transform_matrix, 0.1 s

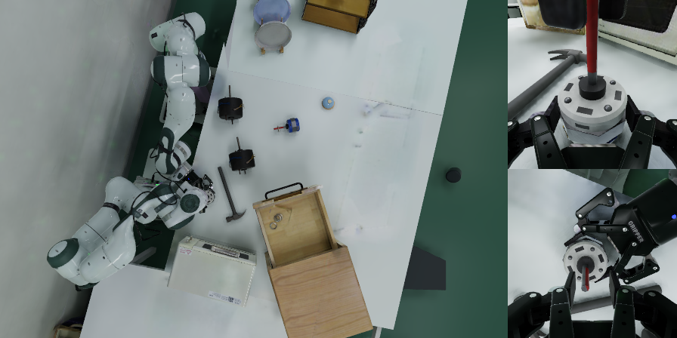R 284 -305 127, -3 3 -100, -34 94 4, 40. L 296 -314 27, 80 -55 -26, -57 -82 0, 76. Camera 503 -193 1554, -1 5 -100, 97 25 0
right matrix: -0.939 -0.344 -0.032 0.284 -0.345 0.938 0.028 -0.305 0.020 0.037 -0.999 0.127; gripper: 0.040
left matrix: 0.210 -0.567 0.796 0.296 -0.149 -0.824 -0.547 -0.314 0.966 -0.004 -0.257 0.027; gripper: 0.076

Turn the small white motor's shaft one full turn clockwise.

right matrix: -0.950 -0.311 0.001 0.291 -0.311 0.950 0.002 -0.309 -0.001 0.001 -1.000 0.113; gripper: 0.030
left matrix: 0.210 -0.565 0.798 0.300 -0.150 -0.825 -0.545 -0.313 0.966 -0.005 -0.258 0.025; gripper: 0.036
